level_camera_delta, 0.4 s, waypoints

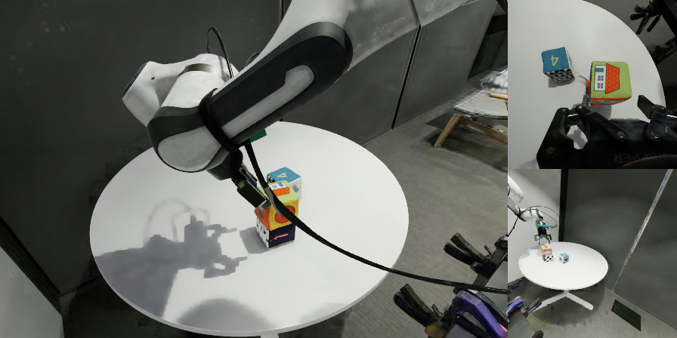R -1 386 468, 54 82 19, 34 0 -94, 88. Camera 549, -3 56 83, 100 5 0

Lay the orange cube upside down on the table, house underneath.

R520528508501498499501
